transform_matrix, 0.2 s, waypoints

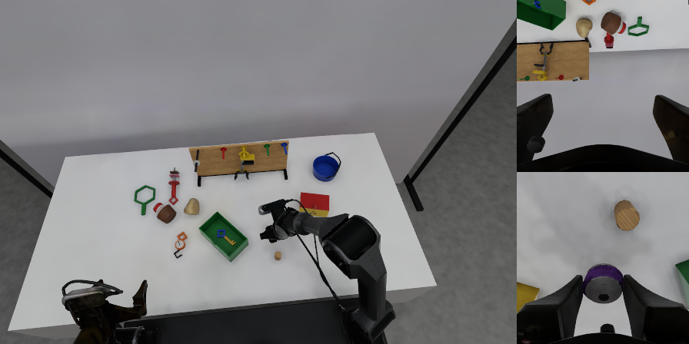R 307 -113 68, 24 5 -97, -23 97 0, 42. L 110 295 303, 86 -8 -50, 9 100 1, 99. Camera -89 -33 1042, 56 -3 -83, -8 -100 -2
right matrix: -0.941 -0.234 0.243 0.307 -0.228 0.972 0.054 -0.113 -0.248 -0.005 -0.969 0.068; gripper: 0.042
left matrix: -0.500 0.095 0.861 0.110 0.053 0.995 -0.079 0.295 -0.864 0.007 -0.503 0.303; gripper: 0.099

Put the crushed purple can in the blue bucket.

right matrix: -0.955 -0.154 0.253 0.329 -0.149 0.988 0.040 -0.124 -0.256 0.000 -0.967 0.079; gripper: 0.031
left matrix: -0.499 0.095 0.861 0.110 0.053 0.996 -0.079 0.295 -0.865 0.006 -0.502 0.303
